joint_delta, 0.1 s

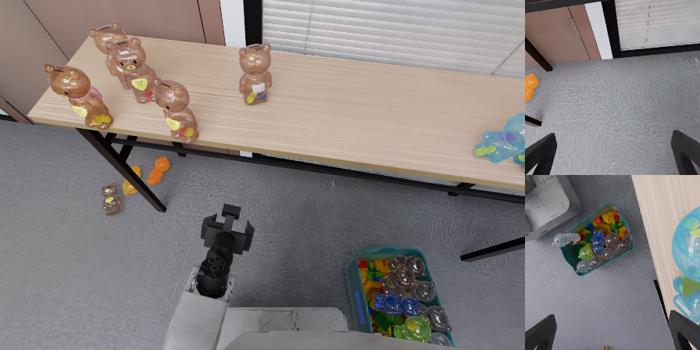R joints -33 -103 39 108 -24 -35 83, 401 -526 953, -7 19 -98, 88 -44 -15, 89. L joints -32 7 -11 -118 -6 34 -3, 398 144 606, 79 -8 -60, -20 -97 -13, 89. Torso joints -453. Base. Camera 159 58 1321, 48 0 -88, 0 -100 0

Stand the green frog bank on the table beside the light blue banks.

R488448549551467515466501 L500500500500500500500499 B500500500
